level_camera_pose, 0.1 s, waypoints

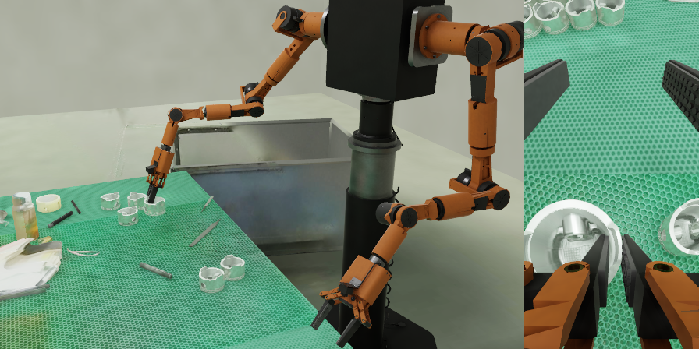R -416 785 1893, -31 92 -25, -64 0 76, 9. L 139 739 999, -59 67 -45, -60 1 80, 72. Base. Camera 913, 0 34 94, 100 0 0
R396696723469592475436500576009 L535685500441567455440501580072 B500500500

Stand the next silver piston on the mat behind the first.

R402696707469592474436500577000
